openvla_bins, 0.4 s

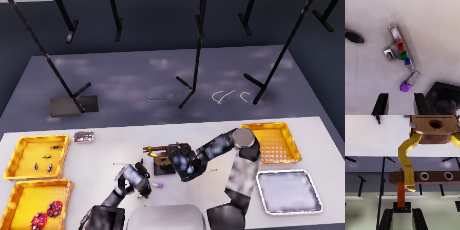R 26 163 1065, -6 -18 98, -100 8 -5, 20. L -148 428 1199, 18 53 83, -33 -76 56, 27. Camera 1317, -1 -57 -82

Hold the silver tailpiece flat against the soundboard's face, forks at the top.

128 128 125 128 128 128 113 88 145 112 117 71 93 110
